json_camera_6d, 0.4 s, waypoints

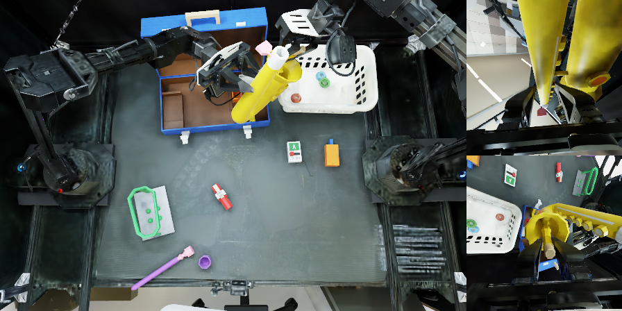R 111 -218 639, -40 45 80, -81 24 -54, 18. L 50 -155 615, 76 59 -29, 65 -61 45, 39. Camera 860, -2 -22 -98
{"right": {"position": [0.111, -0.218, 0.639], "rotation": [0.436, 0.861, -0.261, -0.805, 0.244, -0.541], "gripper": 0.018}, "left": {"position": [0.050, -0.155, 0.615], "rotation": [-0.088, 0.532, 0.842, 0.648, -0.612, 0.454], "gripper": 0.039}}

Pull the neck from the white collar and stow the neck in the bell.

{"right": {"position": [0.111, -0.218, 0.638], "rotation": [0.436, 0.864, -0.253, -0.805, 0.249, -0.539], "gripper": 0.033}, "left": {"position": [0.050, -0.155, 0.615], "rotation": [-0.087, 0.531, 0.843, 0.648, -0.613, 0.453], "gripper": 0.028}}
